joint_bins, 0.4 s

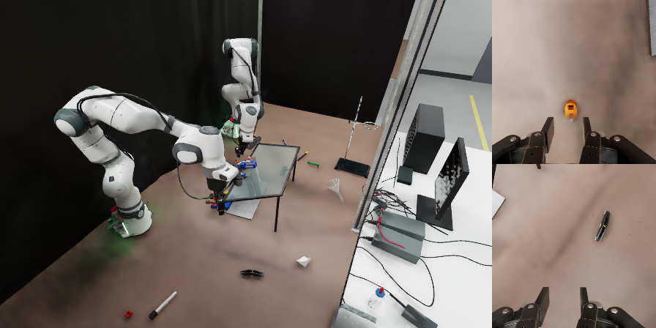R joints 40 -18 -27 -135 -15 123 -23, 475 -450 301, 10 -5 -99, 68 -73 11, 38. L joints -52 2 -5 -152 -17 143 -35, 190 203 81, -24 2 -97, -11 -99 1, 37. Camera 954 -1103 1122, -39 70 -60, 88 48 0

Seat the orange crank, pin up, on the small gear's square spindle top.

128 128 128 128 128 128 128 110 123 120 121 115 137 144 110 178
